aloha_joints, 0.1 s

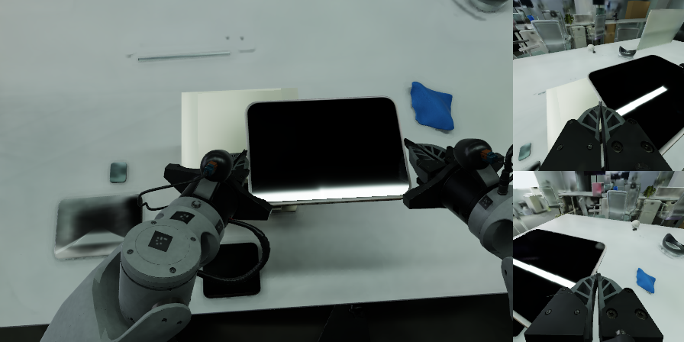R joints -90 -48 98 -121 40 60 11, 495 -246 267, 79 31 -53, 36 -93 0, 0. L joints 65 -64 -53 -122 -70 57 48, 493 6 265, 76 -36 -54, -43 -90 0, 0. Camera 216 10 879, 38 -4 -93, -5 -100 2
[1.136, -1.119, -0.931, -2.131, -1.219, 1.002, 0.845, 0.00, -1.568, -0.836, 1.714, -2.114, 0.699, 1.041, 0.196, 0.00]

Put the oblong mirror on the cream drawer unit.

[1.104, -0.957, -0.957, -2.101, -1.265, 0.915, 0.661, 0.00, -1.405, -0.851, 1.470, -2.089, 0.833, 1.029, 0.019, 0.00]
